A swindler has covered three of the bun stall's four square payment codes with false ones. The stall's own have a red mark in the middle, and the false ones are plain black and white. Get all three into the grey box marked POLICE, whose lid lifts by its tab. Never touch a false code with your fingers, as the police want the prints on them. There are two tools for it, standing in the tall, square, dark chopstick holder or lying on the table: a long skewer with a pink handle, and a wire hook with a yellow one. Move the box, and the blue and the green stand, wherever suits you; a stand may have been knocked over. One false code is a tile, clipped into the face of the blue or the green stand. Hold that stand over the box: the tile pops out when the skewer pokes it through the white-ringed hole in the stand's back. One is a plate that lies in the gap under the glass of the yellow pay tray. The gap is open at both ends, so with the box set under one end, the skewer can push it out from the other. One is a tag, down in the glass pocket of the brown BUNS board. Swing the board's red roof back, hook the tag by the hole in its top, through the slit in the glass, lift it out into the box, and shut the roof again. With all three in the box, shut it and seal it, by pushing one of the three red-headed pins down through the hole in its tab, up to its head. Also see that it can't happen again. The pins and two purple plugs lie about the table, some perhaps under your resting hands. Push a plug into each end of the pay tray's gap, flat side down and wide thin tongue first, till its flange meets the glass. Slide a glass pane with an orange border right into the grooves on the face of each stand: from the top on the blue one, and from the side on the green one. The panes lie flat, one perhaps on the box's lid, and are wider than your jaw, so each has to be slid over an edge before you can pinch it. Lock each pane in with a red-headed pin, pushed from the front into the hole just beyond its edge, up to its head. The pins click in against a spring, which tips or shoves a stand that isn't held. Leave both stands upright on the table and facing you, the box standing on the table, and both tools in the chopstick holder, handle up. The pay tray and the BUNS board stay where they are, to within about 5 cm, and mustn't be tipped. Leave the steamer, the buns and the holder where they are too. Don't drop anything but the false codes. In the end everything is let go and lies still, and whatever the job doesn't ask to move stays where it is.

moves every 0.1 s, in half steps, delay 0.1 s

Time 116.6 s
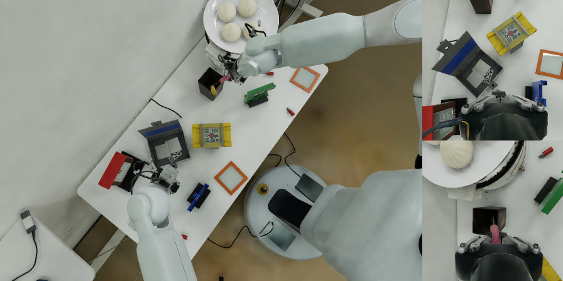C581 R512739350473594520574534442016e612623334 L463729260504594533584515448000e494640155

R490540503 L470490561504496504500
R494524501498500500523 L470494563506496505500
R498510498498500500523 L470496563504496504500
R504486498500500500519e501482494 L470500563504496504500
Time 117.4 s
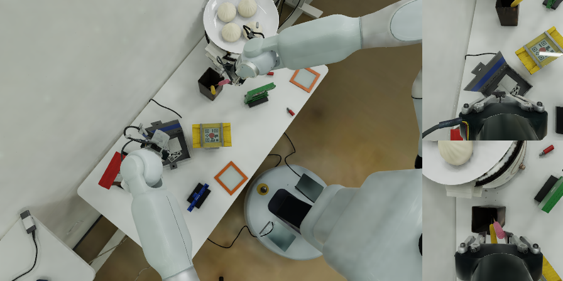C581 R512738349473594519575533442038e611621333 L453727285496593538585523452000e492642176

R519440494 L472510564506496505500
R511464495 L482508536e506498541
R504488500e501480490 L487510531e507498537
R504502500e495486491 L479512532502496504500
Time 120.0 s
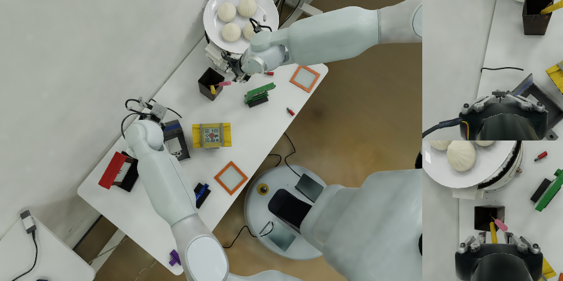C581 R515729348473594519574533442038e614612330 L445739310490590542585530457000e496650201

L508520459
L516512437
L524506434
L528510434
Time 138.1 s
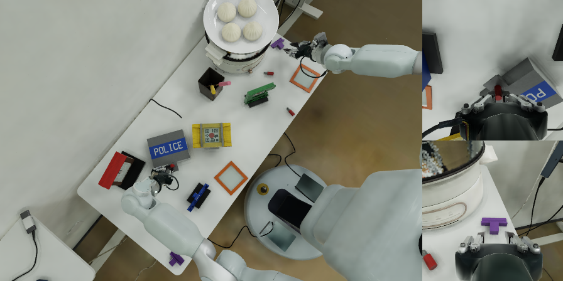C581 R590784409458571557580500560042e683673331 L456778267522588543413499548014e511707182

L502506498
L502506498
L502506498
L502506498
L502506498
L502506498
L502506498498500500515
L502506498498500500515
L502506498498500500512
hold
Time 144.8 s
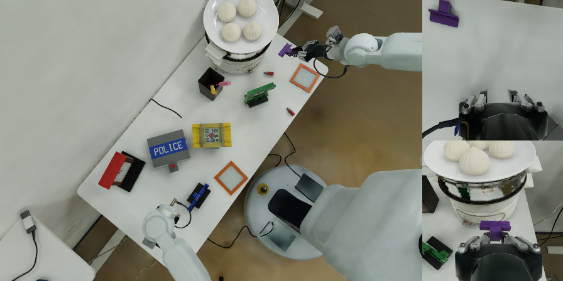C581 R582754385446575538561504579021e695651327 L456774219493600503416492553041e512700143

R467476445500488500490 L502506434483506510500
R463476442500488502490 L504506438485506511500
R465478442500488500490 L508508436485508511500
R465478442502486500490 L508508436485508511500e504466460
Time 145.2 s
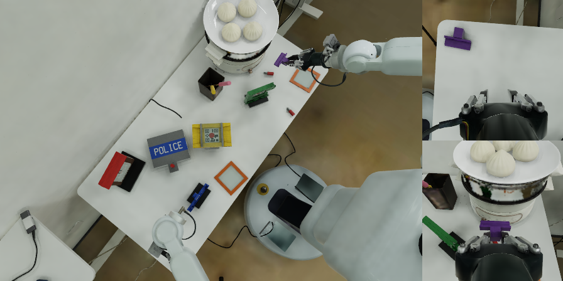C581 R576751373443575533555505584021e695650326 L457776205485599492418493557041e513694134

R461478442502486502490 L508508436485508509500e501462464
R462484440500488502490 L504506434485508509500
R460484440500488502490 L504506436485508509500
R458484440500486502490 L508508436485510507500
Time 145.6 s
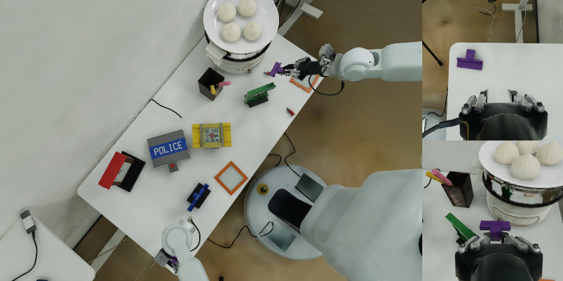C581 R569749359440575527546505589021e694652327 L458777190477595481423494563041e514687125

R458484440502486502490 L508508436485510507500
R458486440502488502490 L506508434485508507500
R458486438500488502490 L508510436487508505500e507464473
R458486440500486502490 L508508434487510505500e507462473
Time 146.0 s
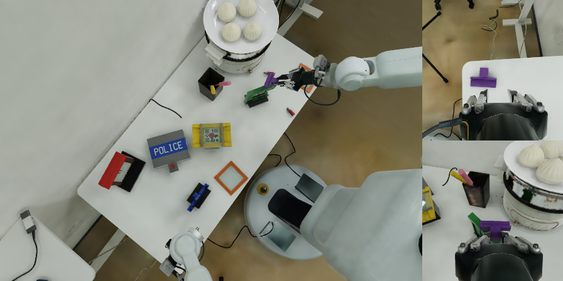C581 R562747347438575522539505592021e692656329 L460779177472592473427497568041e517682120

R458484440500486502490 L504506432485510505500
R458486440502488502490 L503504464492506501500
R456488439502488504490e481546506 L503504492
R456490436500486502490e479550506
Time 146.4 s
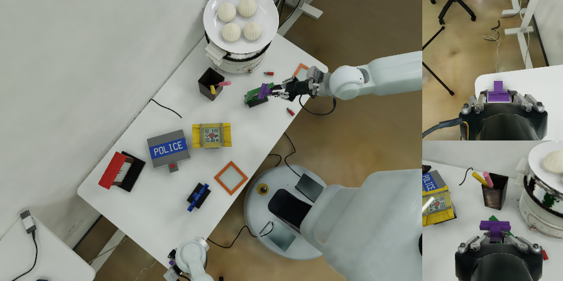C581 R554745336436575517530504595021e688662330 L461780168469590468429501571041e518678116

R460498434500488502490
R458494436502488502490
R460496436500486502490
R456496438500486504490
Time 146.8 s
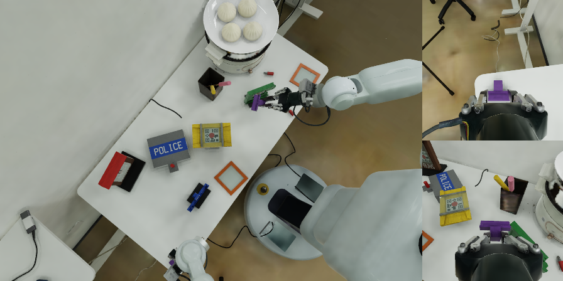C581 R548746325435575513523504597021e684670331 L461780168469590468430501571041e517677116

R456500439502488502490 Le494488499
R456502438502486502490 Le494486499
R454502435500486504490e451526513 L498498496
R455510443500488502490e448520515
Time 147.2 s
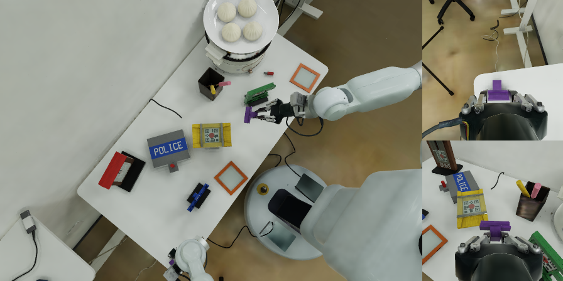C581 R540747312433574507515503599021e676679333 L460780169469590469430501571041e517676116

R456518452502488500490
R455528462502488502490
R457538464502488502490
R466546479502490502490e457508510
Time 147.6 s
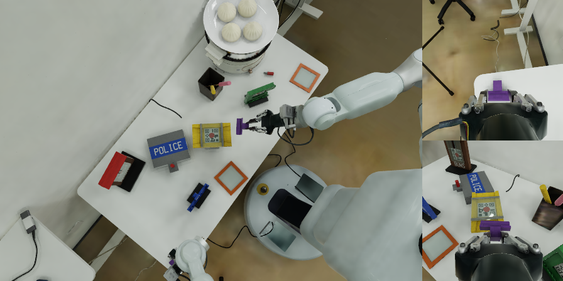C581 R532752303432573502506503600021e667684334 L460780168469590469430501571041e517676116

R473542487502490502490e465494513
R482536504504492500490
R488518503
R490516501
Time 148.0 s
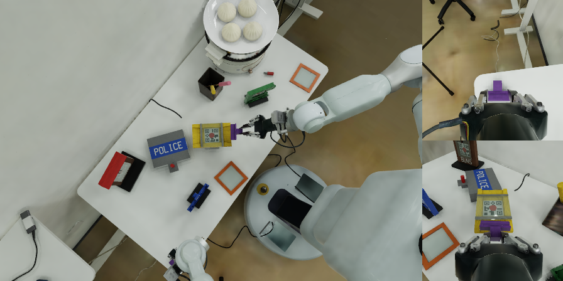C581 R528760300431573499500502600021e661686335 L460780168469590469430501571041e517676116

R488516501502496500490e479488510
R490518501e479482512 Le496488500
R489512507 Le494488501
R490510503502498502490
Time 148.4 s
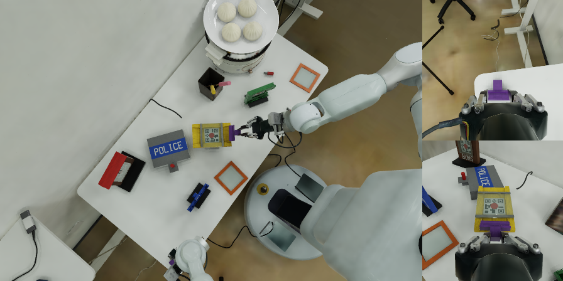C581 R526764300432573498498501600021e657685336 L461780168469590469430501571041e516675117

R492510501502496502490
R494512501e485490507
R494512501e483486508
R494504503
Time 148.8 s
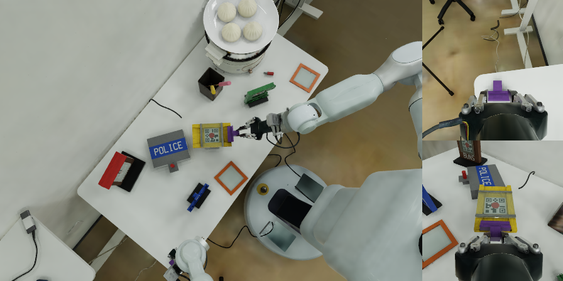C581 R525767299431572497496501600021e655684337 L460780168469590469430501571041e516675117

R495498506
R495496506
R497498506
R498498504
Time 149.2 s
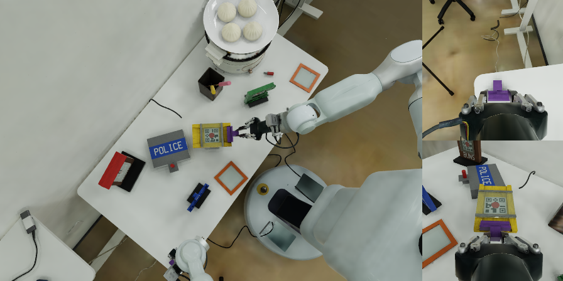C581 R525767299431572497496501600021e654683337 L460780168469590469430501571041e516675117

R498496504
R498498504
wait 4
R498504500500498500490
R496508500
R494512501
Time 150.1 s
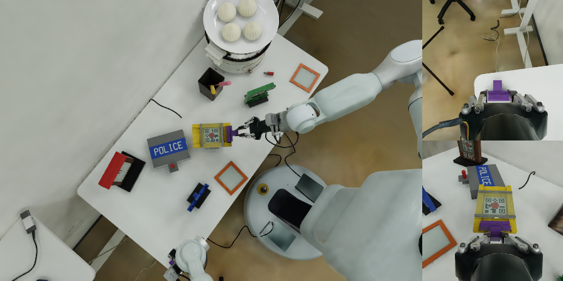C581 R524767300431572497496501600021e654683337 L460780168469590469430501571041e516675117

R494514497
R496512498
R498514496e487492505
R498514496e485490507
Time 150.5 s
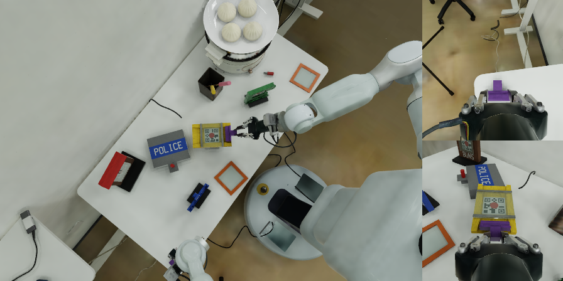C581 R523769300431572497496501600021e653684337 L460780168469590469430501571041e516675117

R494508499
R490504499
R488502499
R486502499
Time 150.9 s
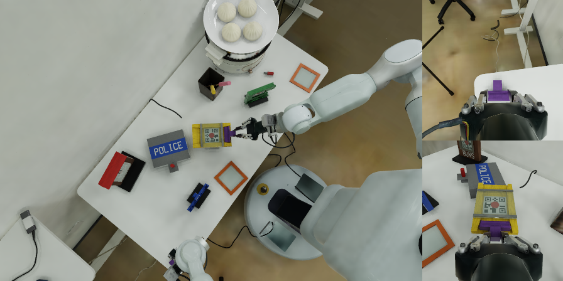C581 R522770300431572496495501600021e650683338 L460780168469590469430501571041e516675117

R486502499
R486502499500500502490
R488500499e484492504
R488502499e484490504
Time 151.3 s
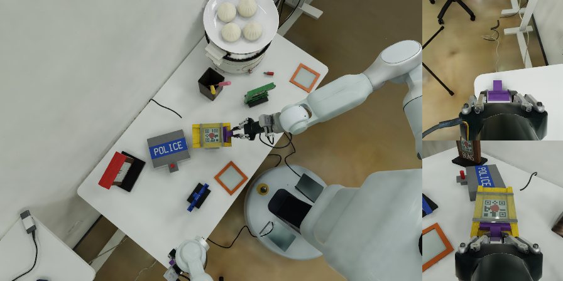C581 R519770300430571496496501600021e648684338 L460780168469590469430501571041e516675117

R486500501
R486500499500500502490
R486500499
R486500499
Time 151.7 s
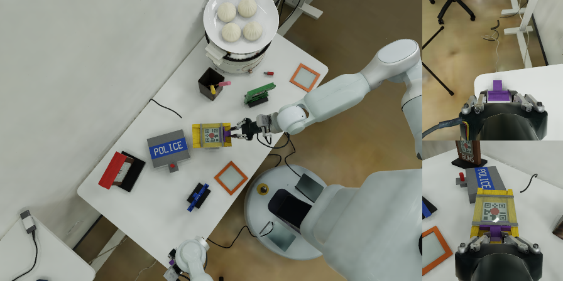C581 R516770300430571496496501600021e645683338 L460780168469590469430501571041e516675117

R490500499
R500500500
R500500500
hold
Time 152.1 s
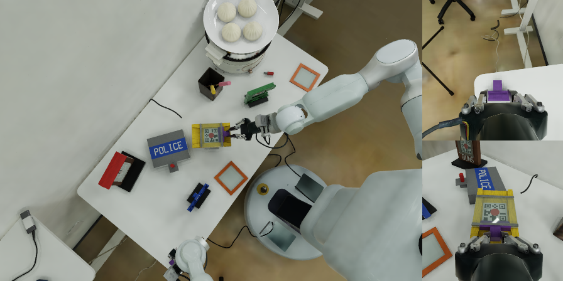C581 R515770300430571496495501600021e644684338 L460780168469590469430501571041e516675117

hold
R500500500500500500518
R500500500500500500518
R500500500500500500515
R500500500500500500505
hold
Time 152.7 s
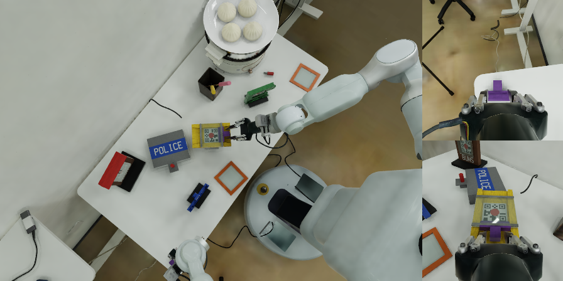C581 R515770300430571496496501600037e645683338 L460780168469590469430501571041e516675117

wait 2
R508494501
R516486500
R526476500
R530470503
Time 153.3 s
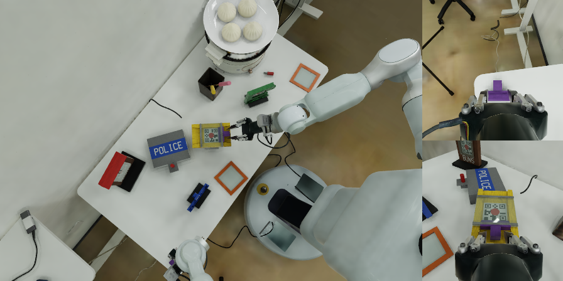C581 R517769299430571496495501600038e646682339 L460780168469590469430501571041e516675117

R530466505
R530466505
R518478504
R506490505
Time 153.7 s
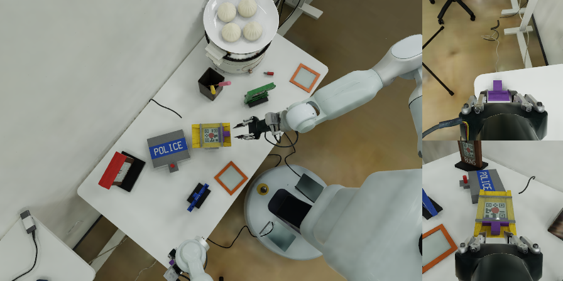C581 R523763300430571496495501600038e652679339 L460780168469590469430501571041e516675117

hold
hold
hold
hold
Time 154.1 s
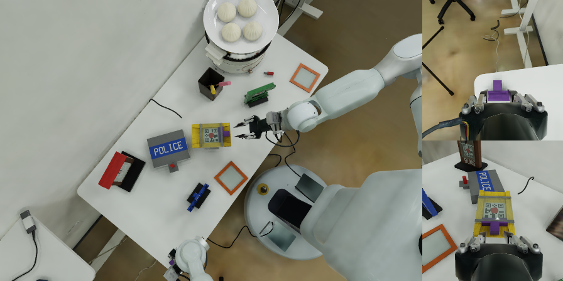C581 R523762300430571496495501600038e653678340 L460780168469590469430501571041e516675117

hold
L496510496
L493522493
L493530487
L493530487
L493526487
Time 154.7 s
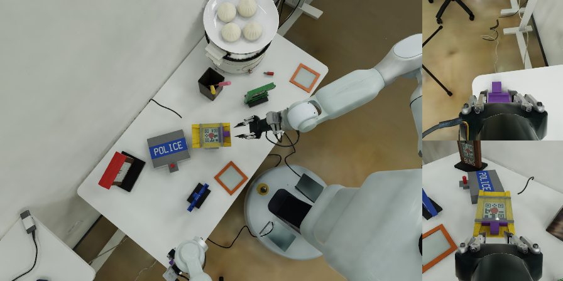C581 R523762300430571496495501600038e653678340 L458784167468590469430500571041e516676117

L499516492
L501514494
L498516496
L497518494
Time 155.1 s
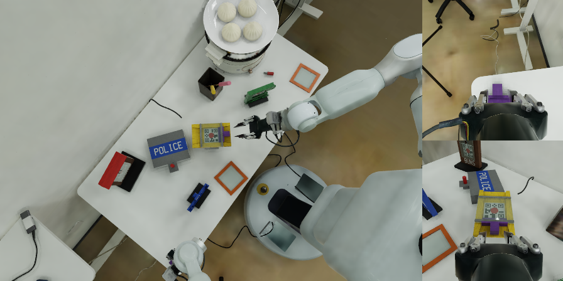C581 R523762300430571496495501600038e653678340 L458787166468590469430500571041e516677118

L497516494
L499516494
L501514494
L500508496500500500460
